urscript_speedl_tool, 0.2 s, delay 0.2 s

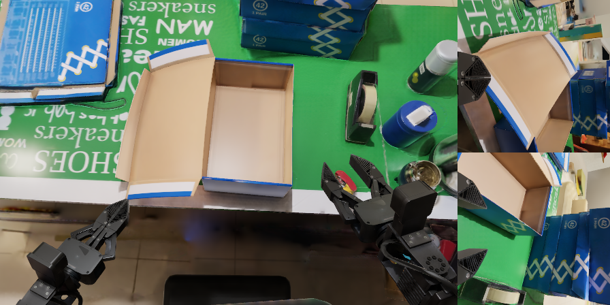R 220 616 193, -25 48 84, 96 0 28, 53. L -226 696 124, 39 40 83, 90 1 -43, 0. Camera 797, 0 94 34, 100 0 0

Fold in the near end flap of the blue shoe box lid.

speedl(in_tool([0.017, -0.039, 0.041, -0.06, -0.02, 0.03]), a=5) # right
rq_move(130) # right
speedl(in_tool([-0.016, 0.059, 0.018, -0.01, 0.00, 0.01]), a=5) # left
rq_move(255) # left
